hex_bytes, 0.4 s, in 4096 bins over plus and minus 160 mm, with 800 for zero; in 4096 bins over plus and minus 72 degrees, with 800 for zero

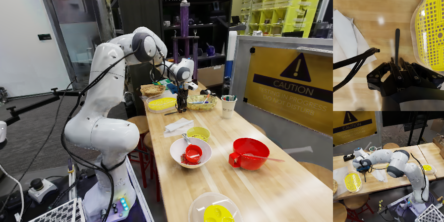R 61 532 1009, -17 99 -3, -24 -1 97, 28. Camera 551, -3 47 88, 100 6 0

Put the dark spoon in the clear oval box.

7F98087FD800800800B4B
